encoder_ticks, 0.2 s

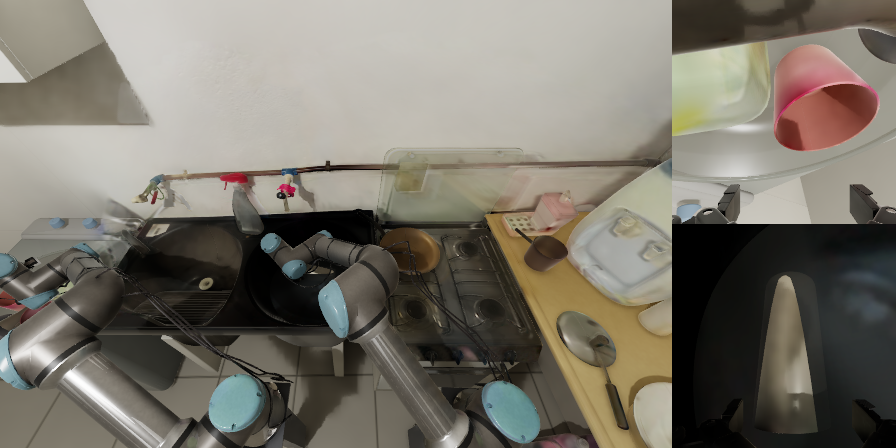R joints 132 -25 60 -123 -110 -40, 569 253 -116, 21 -28 -94, -96 10 -25, 87. L joints 150 -27 48 -160 -84 8, 375 1262 133, 28 70 -65, -85 50 17, 88. Camera -106 58 970, 66 4 -75, 3 -100 -2
3552,1763,2728,647,792,1593,87,3751,1743,2591,231,1098,2135,88

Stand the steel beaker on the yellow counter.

3543,1785,2718,630,792,1585,88,3751,1743,2591,231,1098,2135,88
